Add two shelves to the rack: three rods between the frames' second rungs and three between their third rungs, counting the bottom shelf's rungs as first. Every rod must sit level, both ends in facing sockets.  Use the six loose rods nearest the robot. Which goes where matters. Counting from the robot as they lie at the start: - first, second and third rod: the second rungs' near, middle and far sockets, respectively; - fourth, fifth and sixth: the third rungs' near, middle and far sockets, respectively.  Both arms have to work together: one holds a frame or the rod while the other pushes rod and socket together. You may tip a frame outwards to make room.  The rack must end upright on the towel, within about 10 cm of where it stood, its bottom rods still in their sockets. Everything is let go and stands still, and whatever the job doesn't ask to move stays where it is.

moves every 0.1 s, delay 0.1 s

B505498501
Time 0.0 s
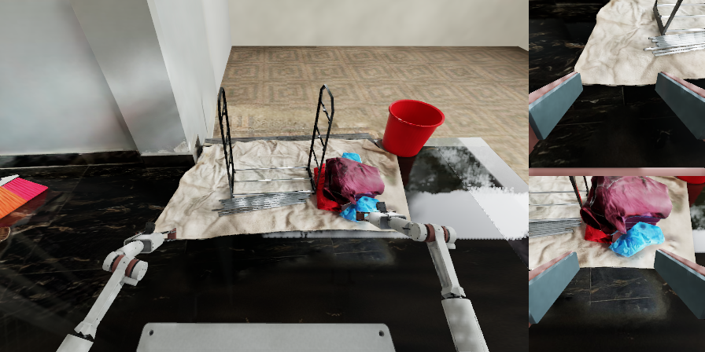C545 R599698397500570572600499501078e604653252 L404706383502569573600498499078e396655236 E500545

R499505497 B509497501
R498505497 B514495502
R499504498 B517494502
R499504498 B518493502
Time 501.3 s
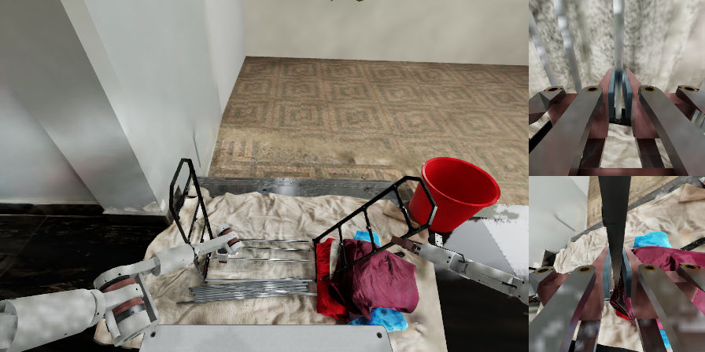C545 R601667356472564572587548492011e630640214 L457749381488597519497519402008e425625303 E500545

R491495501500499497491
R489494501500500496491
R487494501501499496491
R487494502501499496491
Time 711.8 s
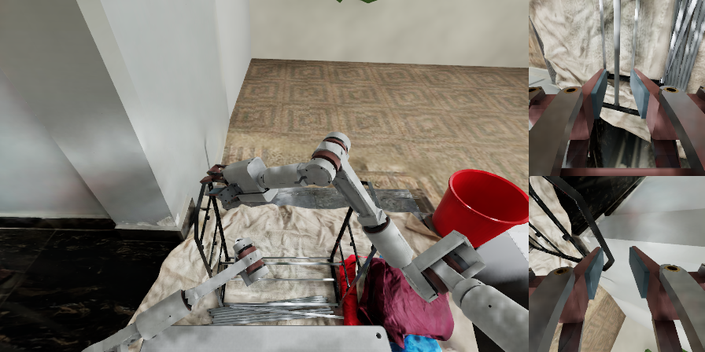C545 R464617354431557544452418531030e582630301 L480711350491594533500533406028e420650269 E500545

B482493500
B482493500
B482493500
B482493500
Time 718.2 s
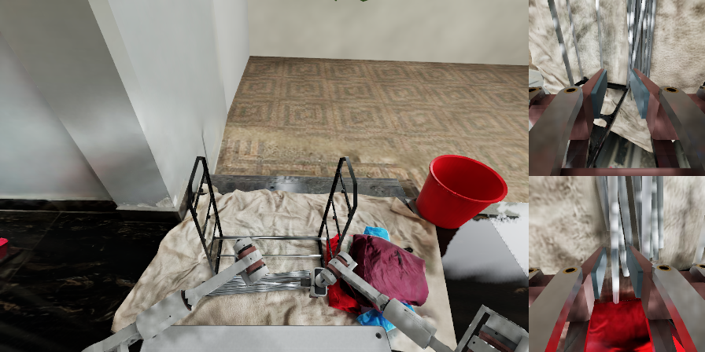C545 R546762352501596528510472595023e604655271 L480714355491594533500533406028e420654274 E500545

R499503501e494502498
R500504501e494502498
R499504500
R500504500
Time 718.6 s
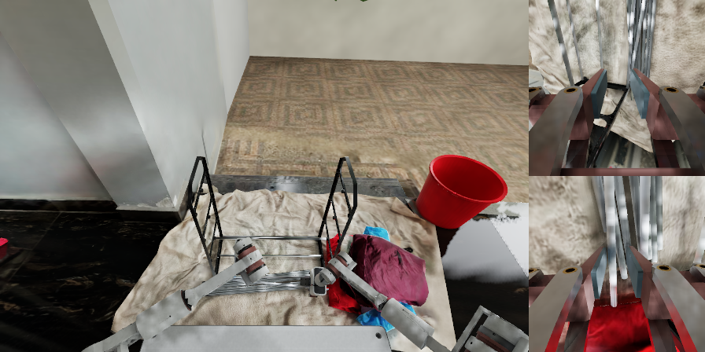C545 R546763353501596529510471595023e603655271 L480714355491594533500533406028e420654274 E500545

R500503500
hold
hold
hold
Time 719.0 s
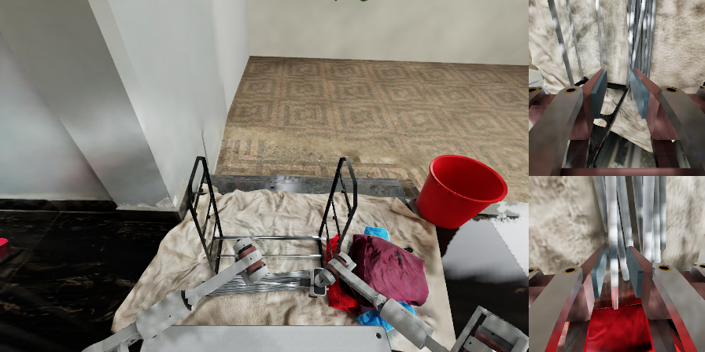C545 R546764353501596529510471595023e602655271 L480714355491594533500533406028e420654274 E500545

hold
R500501499
Re502499504 Le501500500
R500501498
R500501497
R499502497e501499503 Le500500501
R500502498
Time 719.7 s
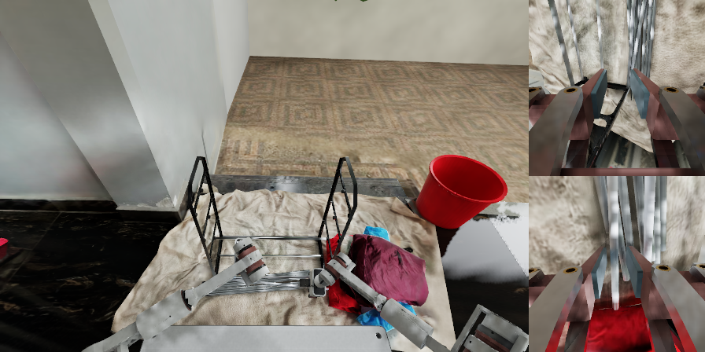C545 R545764353501596529509471595022e603654272 L480714355491594533500533406028e420654274 E500545

R500501499499500500478
R500501499499500500478
R500500500500500500488
R500501499500500500493
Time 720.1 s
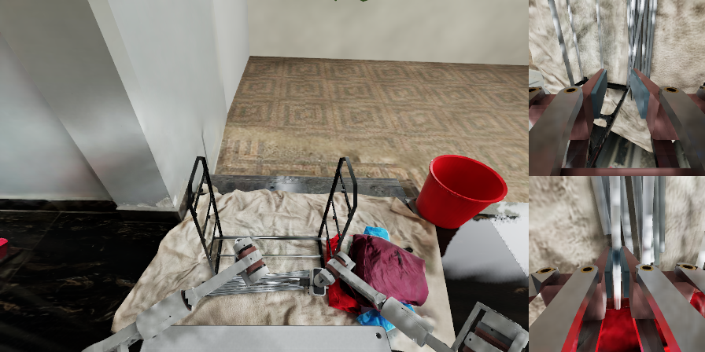C545 R545764353500596529509471595008e603654272 L480714355491594533500533406028e420654274 E500545

R500501499500500500493
R500501499500500500493
hold
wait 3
R501500496500499500493
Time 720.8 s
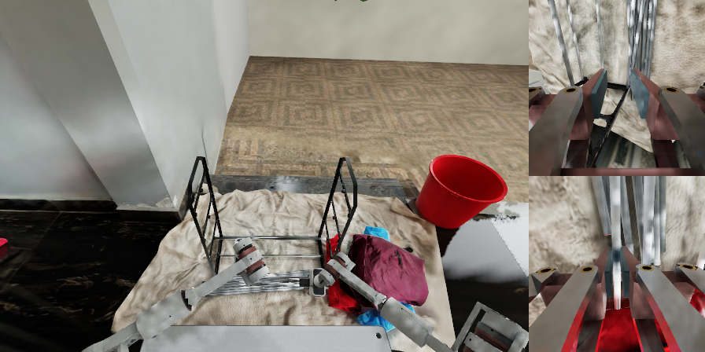C545 R545764353500596529509471595008e604654272 L480714355491594533500533406028e420654274 E500545

R500499494500497500493
R500496493500497500493
R500493493500497501493
R500490494e507503488
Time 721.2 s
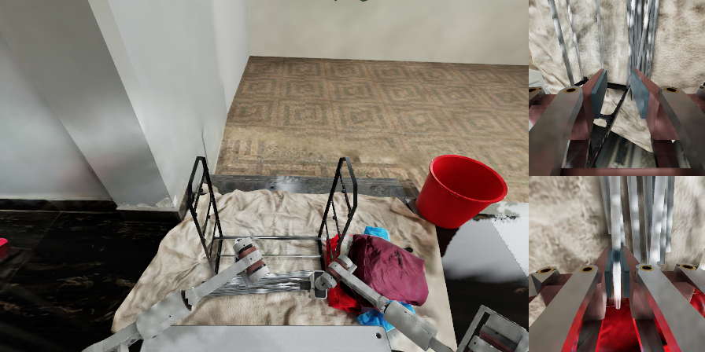C545 R545762350499596529505471596008e606655270 L480714355491594533500533406028e420654274 E500545

R501488495500499501493e506503488
R499491495
R500490496
R500488496
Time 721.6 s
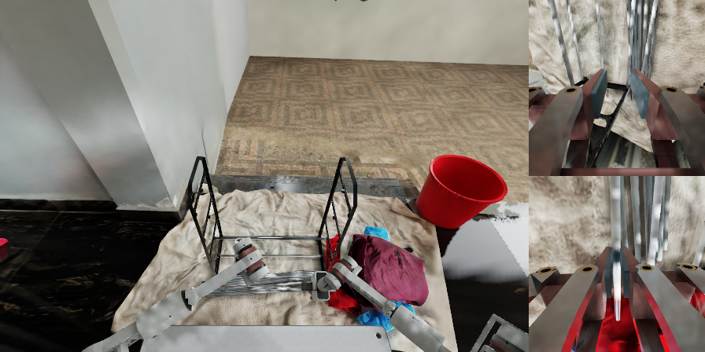C545 R545758347498596528504472596008e608655267 L480714355491594533500533406028e420654274 E500545

R500487497
R500490497
R500495498
R500499499
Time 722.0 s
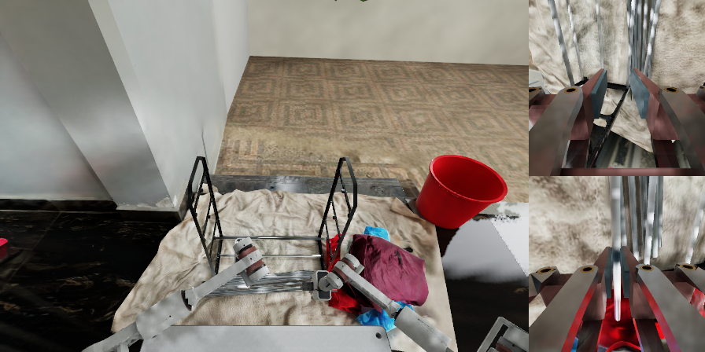C545 R545754346498596528504472596008e610655266 L480714355491594533500533406028e420654274 E500545

hold
hold
L510493507501503498500e501497506
L537471527504512493500e504490523
L568440547509524487500e506480542
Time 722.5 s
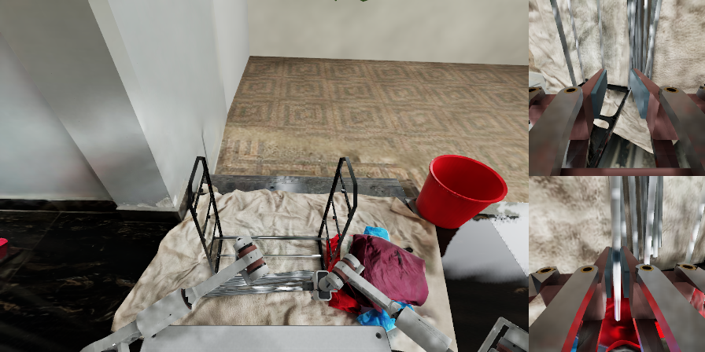C545 R545754346498596528504472596008e610655266 L487709359498594535494535406028e421650280 E500545

L594407555514533483500e508469556
L607380549519539483500e510458564
L562423526512523490500e506473539
L559417514514523491500e505469536
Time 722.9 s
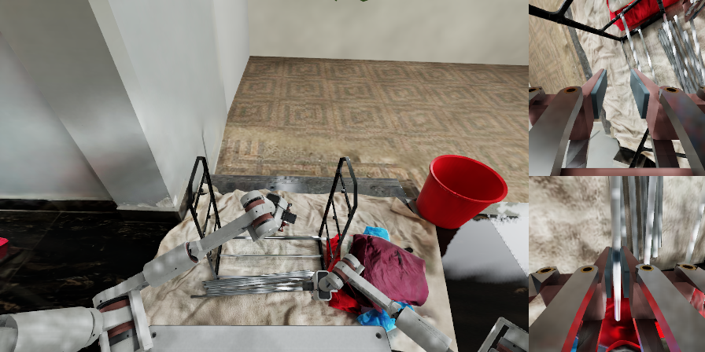C545 R545754346498596528505472596008e610655266 L524670377538581545464558427028e424637301 E500545

L584385504521535488500e507455547
L584371494523535487500e509448548
L559401484519527491500e507457535
L533439486512516495500e504472521
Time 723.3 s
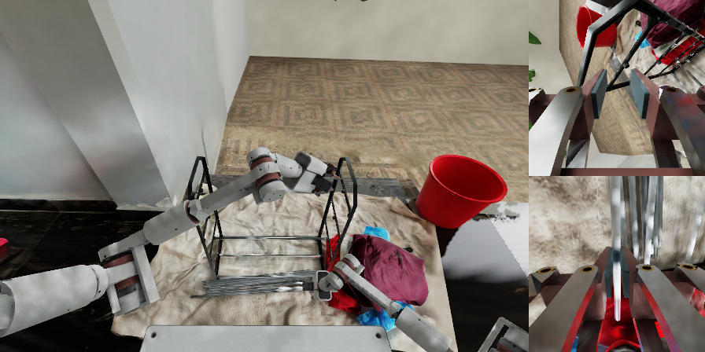C545 R545754346498596528504472596008e610655266 L555625374570560540450580468028e427623315 E500545

L512477494504505499500e502488508
L502496500
hold
hold
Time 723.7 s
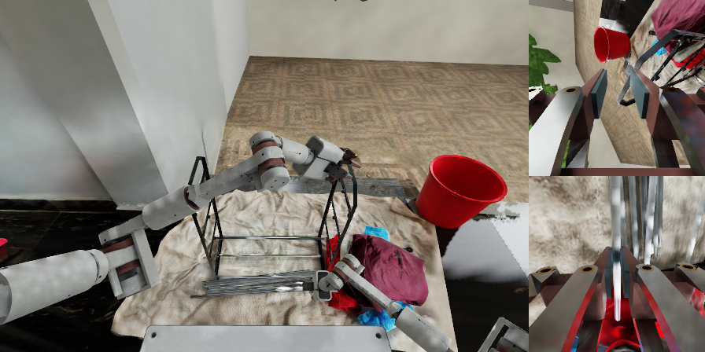C545 R545754346498596528504472596008e610655266 L558619372572558538449582474028e428617319 E500545

hold
L500501500500500500473
L500500500500500500473
L500500500500500500484
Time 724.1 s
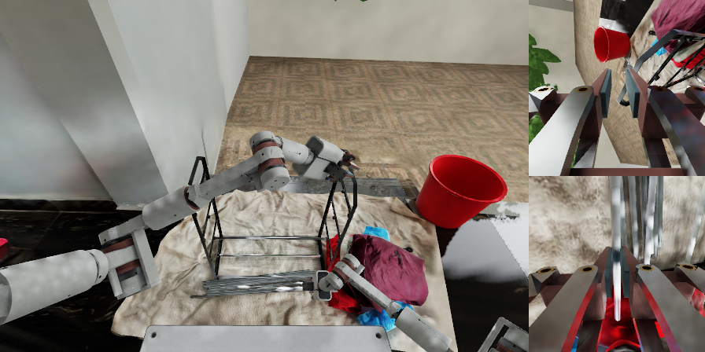C545 R545754346498596528504472596008e610655266 L558619372572558538449582474000e428617319 E500545

hold
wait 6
L503504503
L506508506
L506509506
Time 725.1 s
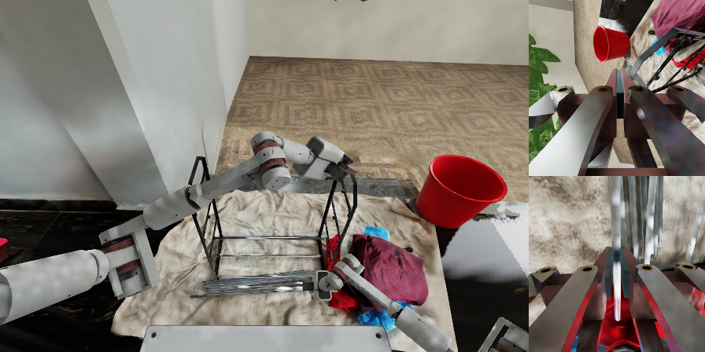C545 R545754346498596528504472596008e610655266 L559621373572558538449582473000e429618318 E500545

L506508505e509508492
L505508505e510508491
L505506503
L503506503
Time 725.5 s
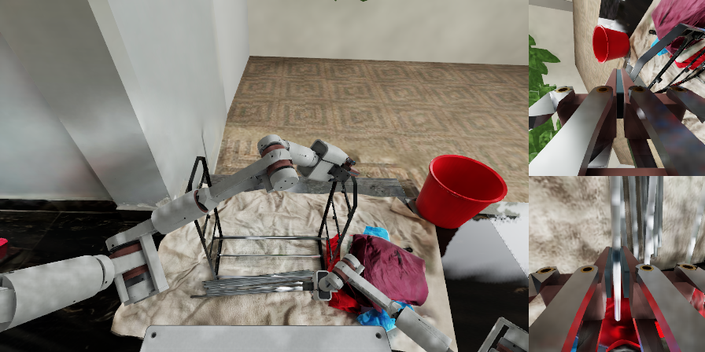C545 R545754346498596528504472596008e610655266 L562624375572558538448581473000e431619316 E500545

L503506503
L503506502
L502505502
L502505502
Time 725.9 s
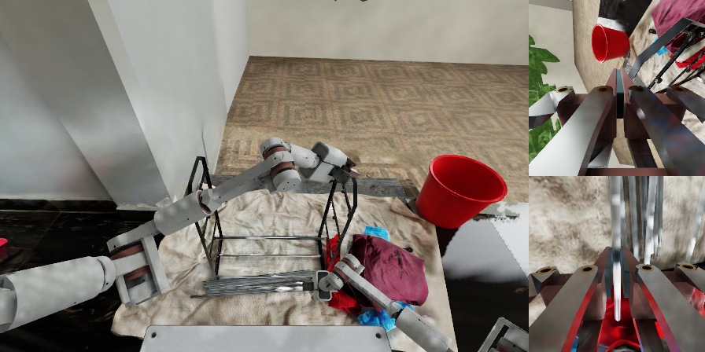C545 R545754346498596528504472596008e610655266 L563627376572558538449582473000e432620316 E500545

L502505502e504505495
L502504501e504505495
L501503500
L499503500
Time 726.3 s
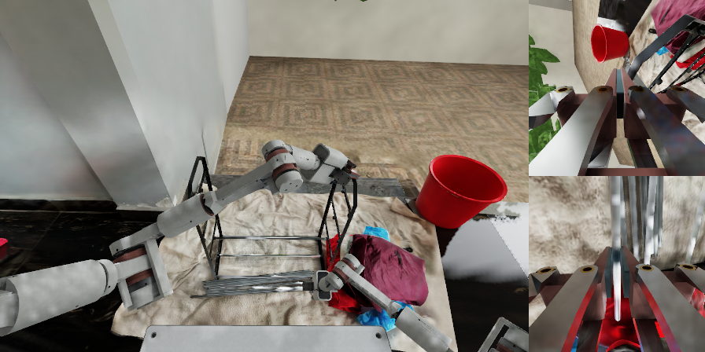C545 R545754346498596528504472596008e610655266 L564628377572558538449582473000e433621314 E500545

L499504500
L499504499
L499504499
L499503500
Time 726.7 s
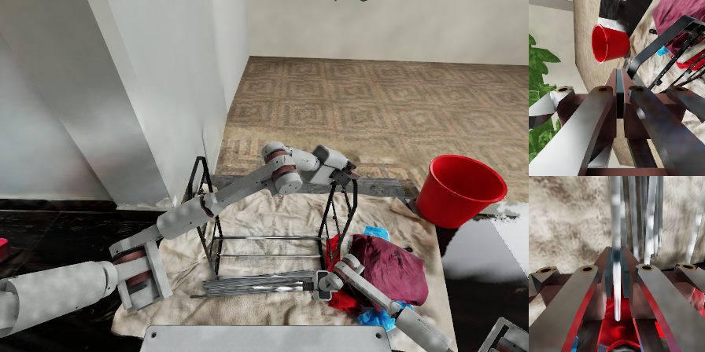C545 R545754346498596528504472596008e610655266 L564628376573557538449582474000e433622314 E500545

L499503500
L499505499
L499505499
L498505499
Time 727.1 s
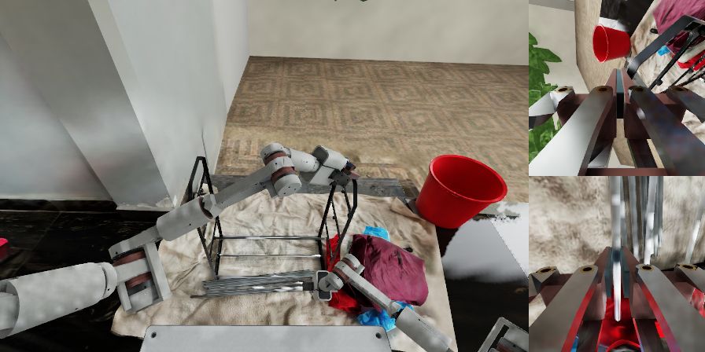C545 R545754346498596528504472596008e610655266 L564629376573556539450583474000e433622313 E500545

L498506499e501507494
L498505500e502506494
L499504499
L499504499
